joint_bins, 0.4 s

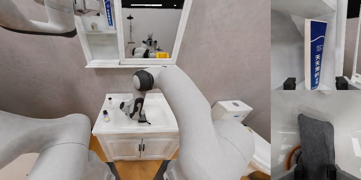R joints 26 57 2 -106 -67 137 139, 497 -31 -125, 23 -56 -79, -17 -83 54, 31. L joints -74 -35 62 -101 -38 142 113, 603 227 732, 65 -75 -14, -75 -66 1, 57. Camera -98 25 612, 83 -3 -55, -3 -100 0

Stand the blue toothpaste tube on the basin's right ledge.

126 129 129 129 130 135 124 171 112 136 139 133 123 136 131 186
